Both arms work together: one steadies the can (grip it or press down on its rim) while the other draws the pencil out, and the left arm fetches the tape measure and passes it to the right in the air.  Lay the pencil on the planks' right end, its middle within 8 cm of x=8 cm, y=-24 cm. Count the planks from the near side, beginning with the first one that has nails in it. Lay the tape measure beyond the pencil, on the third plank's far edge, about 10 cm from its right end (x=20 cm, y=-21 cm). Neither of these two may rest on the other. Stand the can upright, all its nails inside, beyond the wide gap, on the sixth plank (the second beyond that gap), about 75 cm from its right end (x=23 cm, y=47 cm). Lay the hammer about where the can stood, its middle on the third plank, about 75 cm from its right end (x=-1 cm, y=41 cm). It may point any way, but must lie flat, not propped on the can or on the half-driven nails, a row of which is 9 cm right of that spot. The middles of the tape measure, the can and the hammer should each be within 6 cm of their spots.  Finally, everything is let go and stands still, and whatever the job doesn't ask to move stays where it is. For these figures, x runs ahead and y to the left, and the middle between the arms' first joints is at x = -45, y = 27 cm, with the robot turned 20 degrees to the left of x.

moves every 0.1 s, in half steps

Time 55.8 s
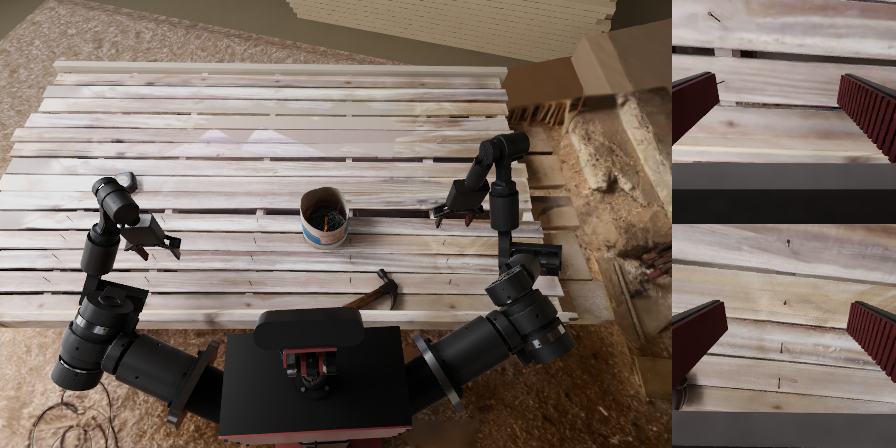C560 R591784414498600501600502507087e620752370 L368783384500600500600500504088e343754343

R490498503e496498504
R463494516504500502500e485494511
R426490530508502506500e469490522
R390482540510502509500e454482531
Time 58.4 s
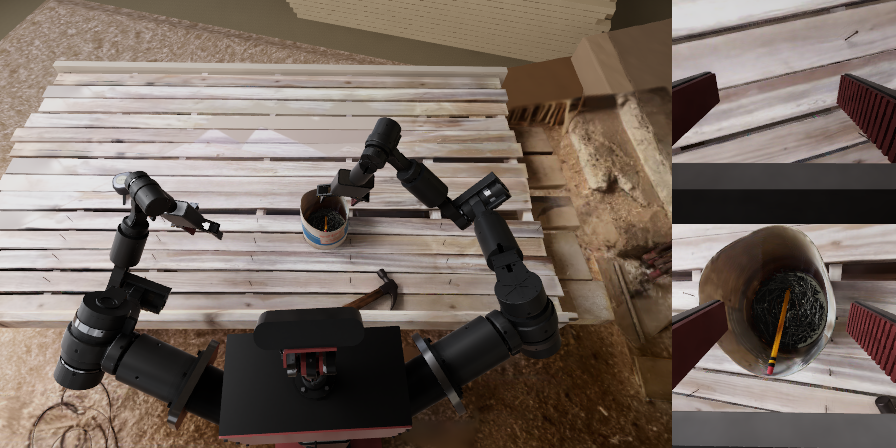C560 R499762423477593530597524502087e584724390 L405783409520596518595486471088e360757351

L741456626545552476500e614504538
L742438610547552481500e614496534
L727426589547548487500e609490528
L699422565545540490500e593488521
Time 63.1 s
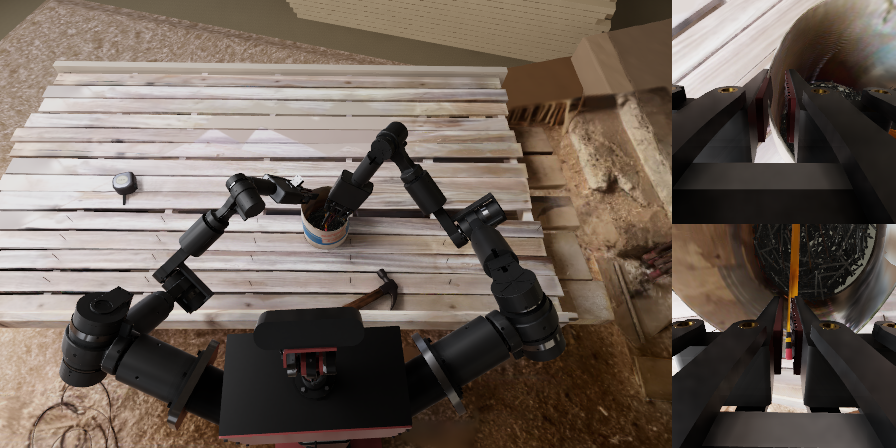C560 R491777413460591496589538474005e585738384 L481780443548576543568499426010e388755358

R500472496510498497496
R502472494514496495496
R502472492516494493495 Le490492507
R502472492518494493496 Le490492507
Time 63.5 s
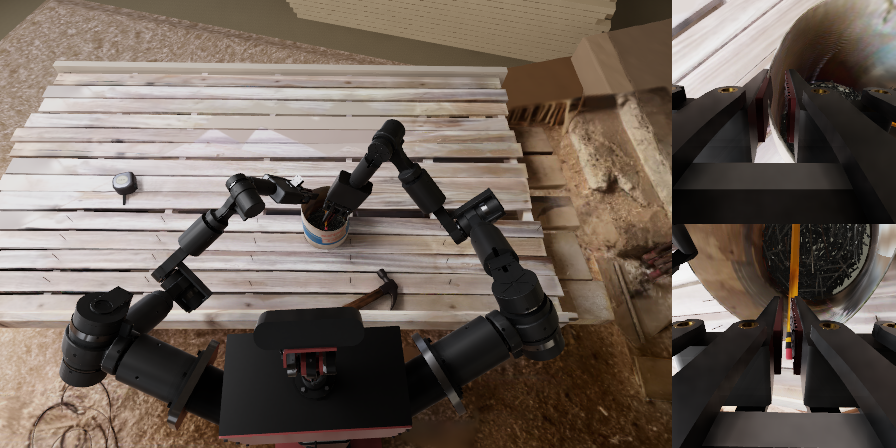C560 R492770412463593504591537481005e583735385 L481781443548576543568499426010e387755358

R502472494518494493496
R502472492518494493496
R502472492518496493496
R502472492518496495496
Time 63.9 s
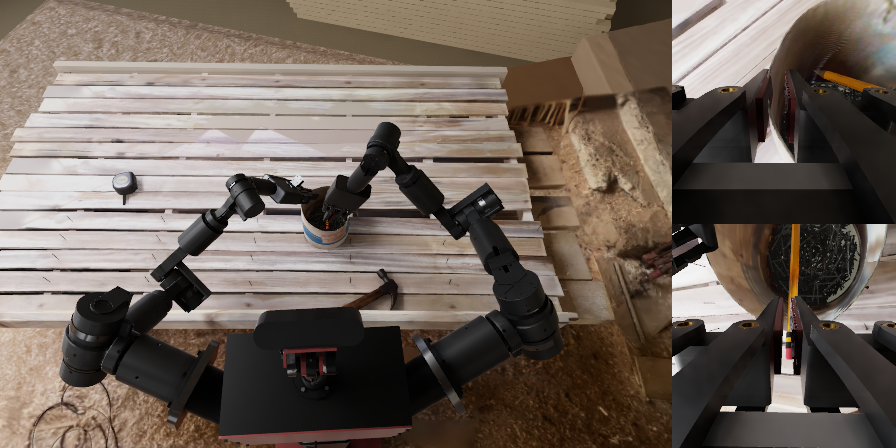C560 R492765410468593515593534488005e582731387 L481781443548576543568499426010e386754359

R502472494518494495496
R502472492518494493496
R502472492518496493496
R500472492518496493496
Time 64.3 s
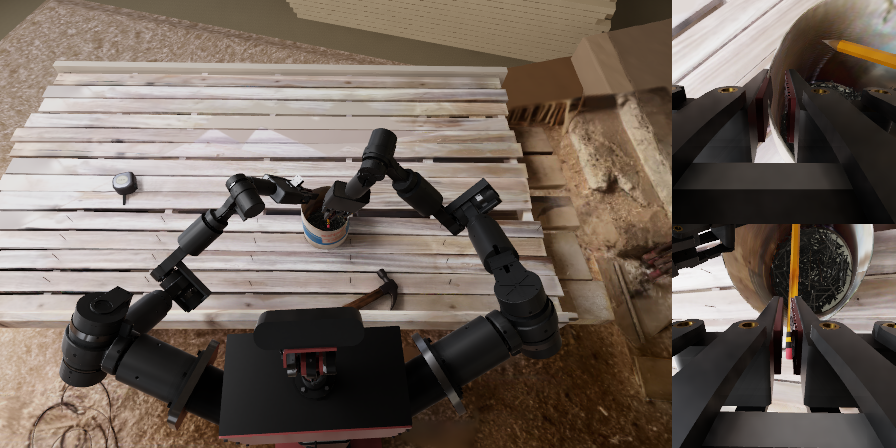C560 R493760409472592526595531495005e579727388 L481781443548576543568499426010e386754359

R510464497511504489496 L498484498
R518456499503512486496 L498470500
R530440504501516484496 L496456502
R542430504501516484496e471426514 L496446502
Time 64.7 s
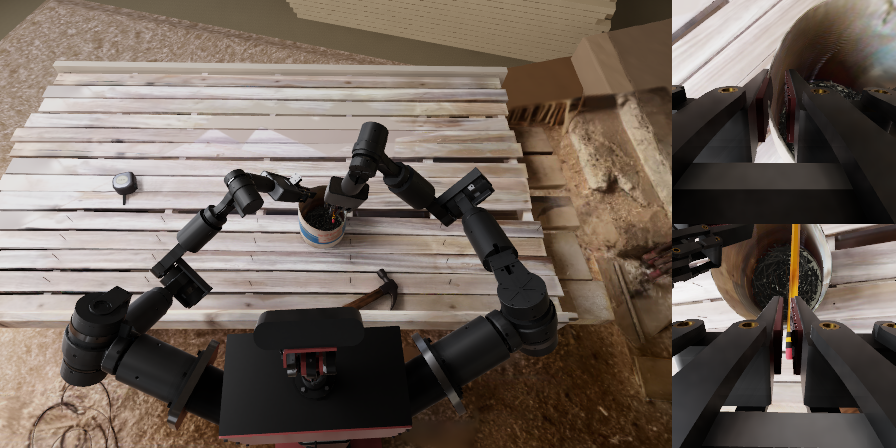C560 R498750409484594531597521488005e572717390 L479777443547578542567500426010e387752361

R558422505501516484495e485422517 L496434502
R570420506501516484496 L494432502
R542450504500510492495 L496456504
R512482503 L500482504
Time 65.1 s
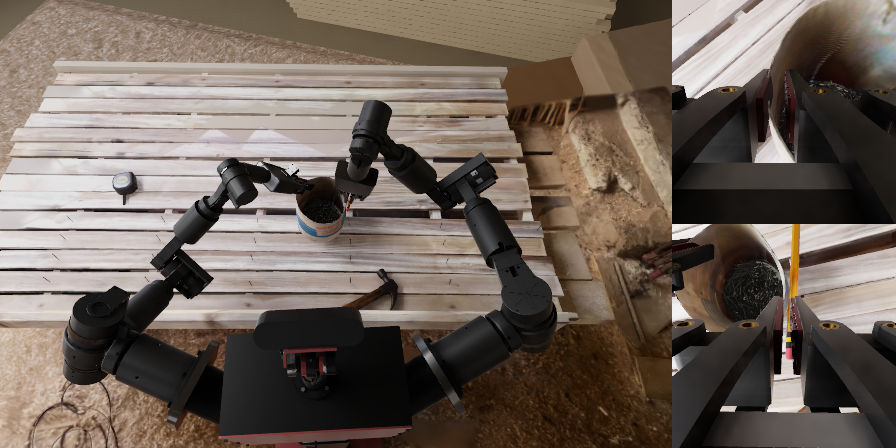C560 R508738410494594532597513480005e570706392 L478767443547577543567500426010e387748365

L502496500
L502496500
hold
hold
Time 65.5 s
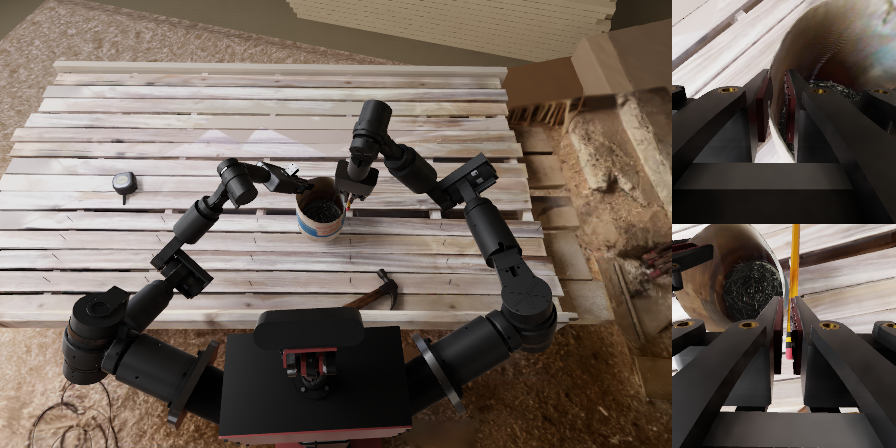C560 R508738410494594532597513480005e572706392 L478767443547577543567500426010e387748365

R530526510494506494496e516508503
R608596530481524475496e562532509
R720678540467546452496e620556509
R665628523476534465496e590540505
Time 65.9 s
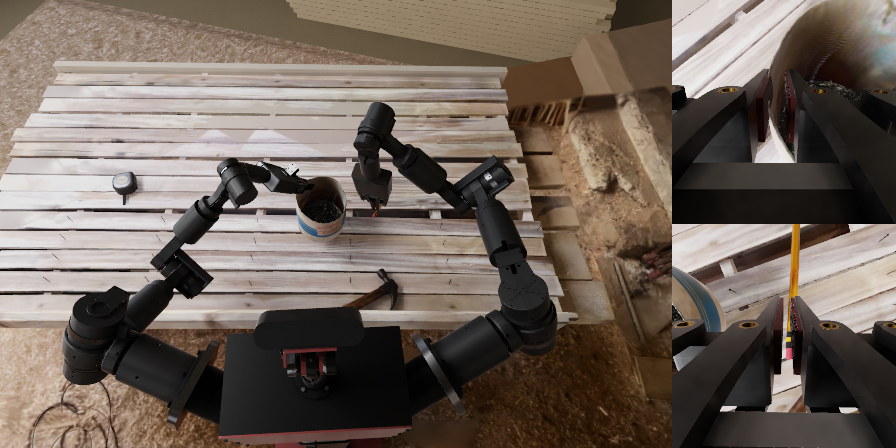C560 R534759415518597517592490461005e585713393 L478767443547577543567500426010e387748365

R724640499469544454496e612542494
R843674461454564431495e665548479
R761622462467548448496e623532481
R762582429469546448495e620518469
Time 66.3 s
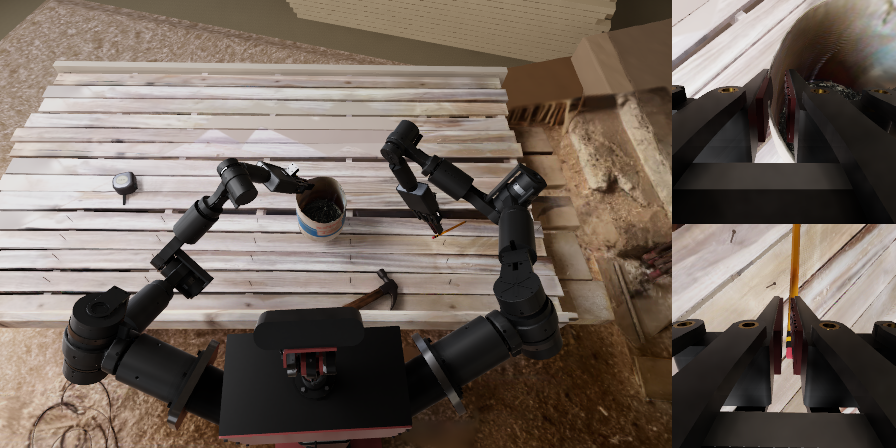C560 R586785409552584483563449441005e610720390 L478767443547577543567499426010e387748365

R819566388464558436495e643510454
R729538413475542453496e600504466
R669506421480530465496e574496470
R636498433484524471496e557494475
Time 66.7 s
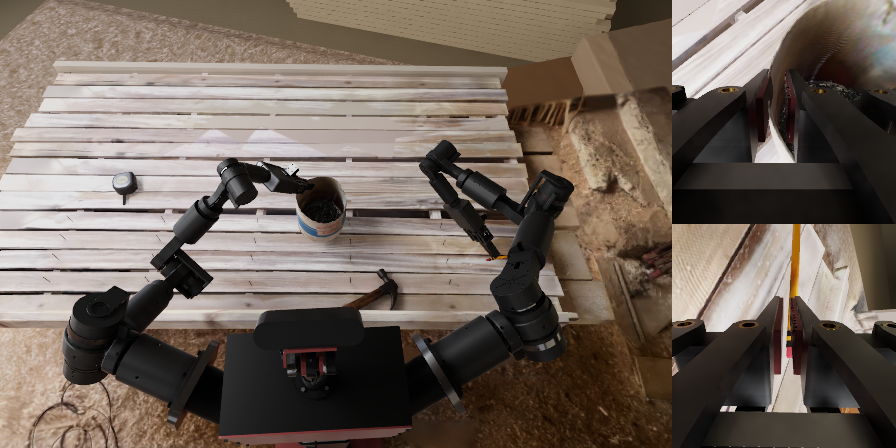C560 R631792391566559453525424440005e628720384 L478767443547577543567499426010e387748365

R584496459491514481496e535496484
R517498491
hold
hold
